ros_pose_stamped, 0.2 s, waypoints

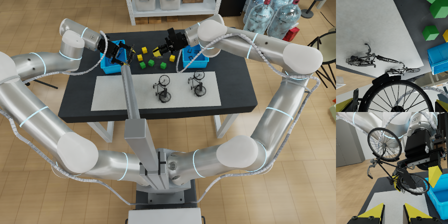R 581 19 239, -23 94 -24, 95 16 -25, 15. L 598 167 186, -21 -85 -47, 90 -36 25, 76. Camera -174 -47 1000, 45 1 -89, -3 -100 -2
right_pose: {position: {x: 0.5814, y: 0.0186, z: 0.2389}, orientation: {x: -0.565, y: -0.551, z: -0.315, w: 0.528}}
right_gripper: {position: 0.0154}
left_pose: {position: {x: 0.5978, y: 0.1674, z: 0.1863}, orientation: {x: 0.746, y: 0.426, z: -0.354, w: 0.371}}
left_gripper: {position: 0.0764}

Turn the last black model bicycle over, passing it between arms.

right_pose: {position: {x: 0.6091, y: 0.0324, z: 0.2676}, orientation: {x: -0.460, y: -0.593, z: -0.349, w: 0.561}}
right_gripper: {position: 0.0165}
left_pose: {position: {x: 0.5997, y: 0.1591, z: 0.2052}, orientation: {x: 0.634, y: 0.504, z: -0.408, w: 0.421}}
left_gripper: {position: 0.0358}
